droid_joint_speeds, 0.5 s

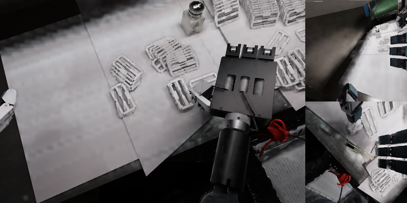R joints 114 -104 -112 -40 80 -67 -91, 454 -122 67, -11 -14 -98, -55 83 -6, 76, tips -111 -54 138, -132 -140 138, -106 -159 138, -82 -178 132. L joints -82 -44 -144 94 -99 -136 -27, 418 441 197, 94 0 -35, 0 -100 1, 114, tips -111 41 144, -161 174 130, -136 196 129, -109 215 121. Camera 288 57 547, 29 -1 -96, -2 -100 0

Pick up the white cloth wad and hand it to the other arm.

[0.09, -0.03, -0.06, 0.34, -0.02, -0.09, 0.27, 0.50, 0.000, -0.010, -0.006, 0.026, 0.031, -0.003, 0.025, 0.032, -0.004, 0.024, 0.034, -0.003, 0.00, 0.00, 0.00, 0.00, 0.00, 0.00, 0.00, 0.00, 0.000, 0.000, 0.000, 0.000, 0.000, 0.000, 0.000, 0.000, 0.000, 0.000, 0.000, 0.000]
